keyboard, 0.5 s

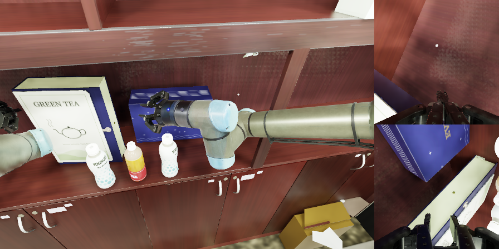R -144 388 535, -78 33 52, -19 67 -71, 31. L -601 406 554, -18 45 88, -47 -82 32, 1. Camera 688, 0 64 77, 100 -1 0

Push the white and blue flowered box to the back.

R> d112 f8 s78 k13 e13 j6 z56 L> d49 f51 s53 k2 q7 l25 z40
